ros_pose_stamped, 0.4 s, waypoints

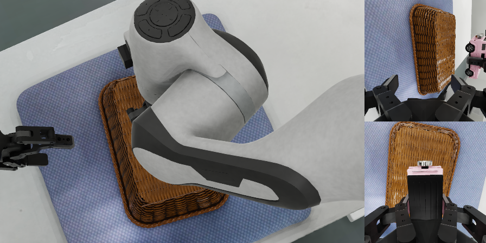R 409 -68 181, 0 -1 -100, 0 -100 1, 47. L 448 126 150, -19 -75 -64, -17 -61 77, 85. Camera 112 51 1054, 31 -14 -94, -42 -91 0
right_pose: {position: {x: 0.4087, y: -0.0685, z: 0.1810}, orientation: {x: 1.000, y: 0.000, z: -0.001, w: 0.003}}
right_gripper: {position: 0.0469}
left_pose: {position: {x: 0.4481, y: 0.1263, z: 0.1500}, orientation: {x: 0.897, y: -0.120, z: -0.051, w: 0.423}}
left_gripper: {position: 0.0845}

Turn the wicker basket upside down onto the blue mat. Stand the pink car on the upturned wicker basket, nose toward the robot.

right_pose: {position: {x: 0.4085, y: -0.0696, z: 0.1820}, orientation: {x: 1.000, y: 0.002, z: 0.000, w: 0.001}}
right_gripper: {position: 0.0068}
left_pose: {position: {x: 0.4481, y: 0.1269, z: 0.1476}, orientation: {x: 0.896, y: -0.117, z: -0.055, w: 0.425}}
left_gripper: {position: 0.0848}
